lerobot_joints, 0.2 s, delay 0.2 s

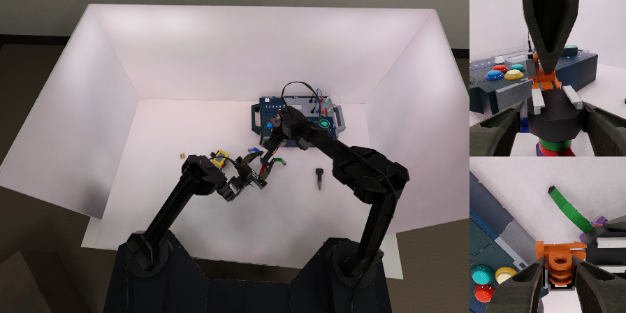R joints 24 26 2 -3 61 154, 409 -100 126, 2 -2 -100, -81 59 -3, 22. L joints -45 50 32 0 -84 2, 362 -66 86, 71 -71 3, -70 -71 -3, 54. Camera -13 37 922, 42 2 -91, 4 -100 -1
{"right_j1.pos": 24.4, "right_j2.pos": 26.2, "right_j3.pos": 2.1, "right_j4.pos": -2.7, "right_j5.pos": 60.7, "right_j6.pos": 154.0, "right_grip.pos": 32, "left_j1.pos": -44.6, "left_j2.pos": 49.7, "left_j3.pos": 32.0, "left_j4.pos": -0.4, "left_j5.pos": -83.6, "left_j6.pos": 2.1, "left_grip.pos": 79}

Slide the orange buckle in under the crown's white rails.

{"right_j1.pos": 25.2, "right_j2.pos": 25.6, "right_j3.pos": 2.7, "right_j4.pos": -2.3, "right_j5.pos": 61.2, "right_j6.pos": 154.7, "right_grip.pos": 16, "left_j1.pos": -44.6, "left_j2.pos": 49.7, "left_j3.pos": 32.1, "left_j4.pos": -0.4, "left_j5.pos": -83.7, "left_j6.pos": 2.3, "left_grip.pos": 58}
